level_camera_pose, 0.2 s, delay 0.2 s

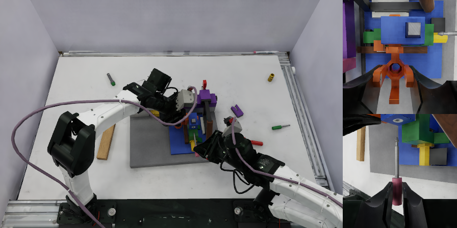R 94 820 356, -56 52 65, 71 70 5, 14. L 24 824 479, 72 69 5, 7 0 -100, 40. Camera 954, 0 86 52, 100 0 0
R524705339444552565571570505014 L506706370572569505507500400040

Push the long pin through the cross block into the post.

R524705339444552565571570505000 L506706370572569505507501400000
